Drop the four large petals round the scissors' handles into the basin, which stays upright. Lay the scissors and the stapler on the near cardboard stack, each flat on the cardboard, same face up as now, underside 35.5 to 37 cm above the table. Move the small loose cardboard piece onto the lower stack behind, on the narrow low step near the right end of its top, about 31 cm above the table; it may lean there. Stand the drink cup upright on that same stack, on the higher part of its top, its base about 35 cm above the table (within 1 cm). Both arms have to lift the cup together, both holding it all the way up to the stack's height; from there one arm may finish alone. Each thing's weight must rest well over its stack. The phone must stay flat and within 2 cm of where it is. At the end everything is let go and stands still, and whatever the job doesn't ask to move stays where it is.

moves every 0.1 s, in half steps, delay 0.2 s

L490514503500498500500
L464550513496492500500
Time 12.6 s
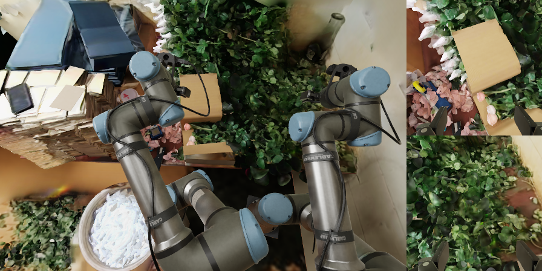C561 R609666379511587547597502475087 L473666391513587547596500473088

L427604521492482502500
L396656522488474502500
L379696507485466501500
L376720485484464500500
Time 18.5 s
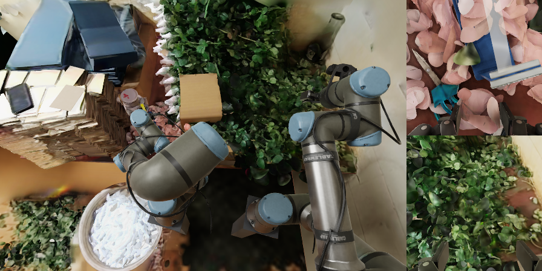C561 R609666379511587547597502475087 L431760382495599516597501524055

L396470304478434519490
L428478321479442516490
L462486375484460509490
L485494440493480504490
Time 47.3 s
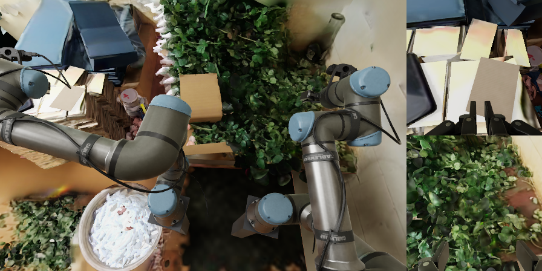C561 R609666379511587547597502475087 L350659386489588546599508507014

hold
L496502505496500497500
L487512518486498492500
L477528537474494485500
L472542558463492482500
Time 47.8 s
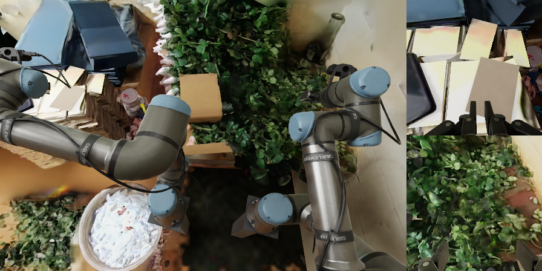C561 R609666379511587547597502475087 L350659387490589545599507507014

L471552573455492484500
L475558580452494487500
L481558579453494494500
L489548568461496496500
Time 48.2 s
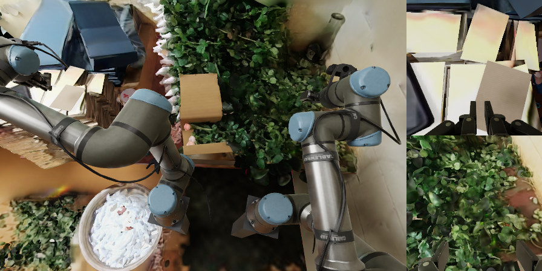C561 R609666379511587547597502475087 L345666397498597522599499511014

L495532549474498498500
L498516522488498500500
L499506507
hold
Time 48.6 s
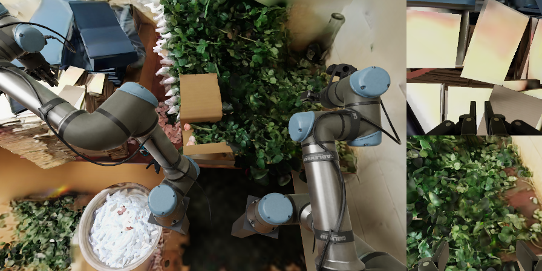C561 R609666379511587547597502475087 L343674408500600501599500513014

hold
hold
hold
L500514500500502500486
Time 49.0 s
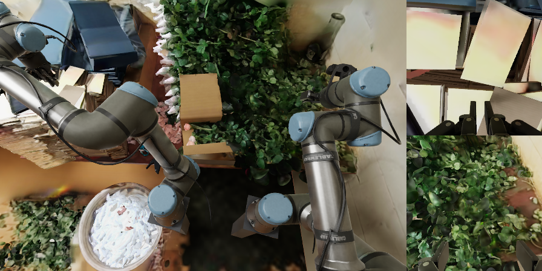C561 R609666379511587547597502475087 L343674409500600500599500514014

L500526500500502500486
L500534500500500500487
L502528499
L502518499
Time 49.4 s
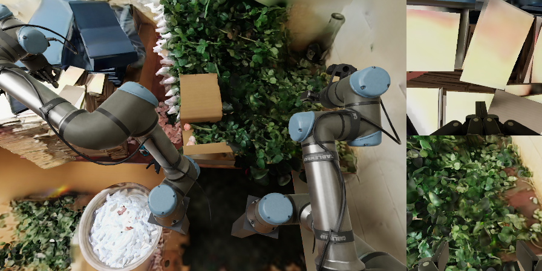C561 R609666379511587547597502475087 L343677409500600500599500513000

L502510499
hold
hold
L512500500
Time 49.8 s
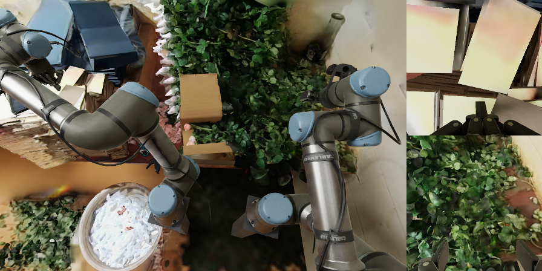C561 R609666379511587547597502475087 L343681409500600500599500514000

L525500500
L523500501
L525500500
L526500502
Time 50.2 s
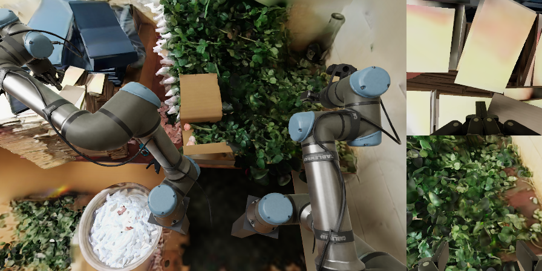C561 R609666379511587547597502475087 L345680409500600500599500514000

L525500500
L523500501
L523500501
L523502501
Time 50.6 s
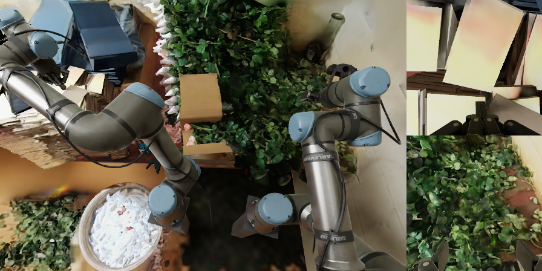C561 R609666379511587547597502475087 L349680409500600500599500514000

L521502500
L522502499
L525502500
L516498500
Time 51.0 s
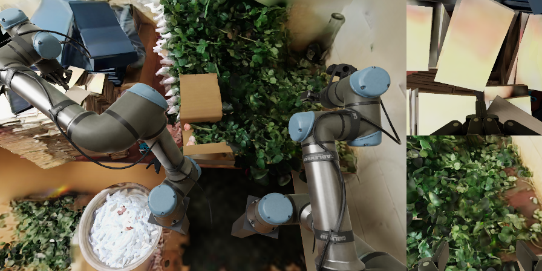C561 R609666379511587547597502475087 L353680409500600500599500514000

L513498502
L514498501
L516498500
L504488500
